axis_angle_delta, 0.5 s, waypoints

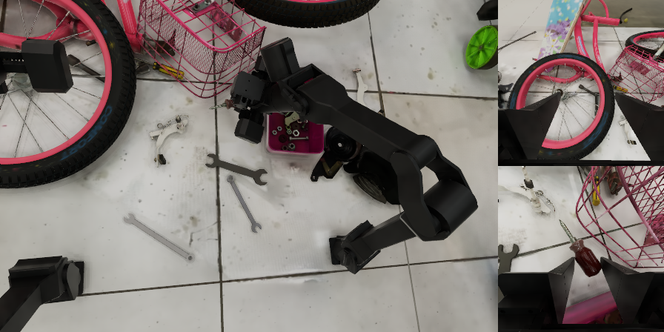R 367 -67 67, 32 40 -86, 93 -33 20, 36. L 346 307 272, 75 -1 -67, -1 -100 1, 86. Camera 74 75 702, 20 -22 -95, -8 -97 21

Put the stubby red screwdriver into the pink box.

right position: -2.7 -9.4 4.0; rotation: 0.13 0.11 -0.99 51.7; gripper: 0.0
left position: 0.0 0.0 0.0; rotation: 0.27 -0.71 0.66 0.1
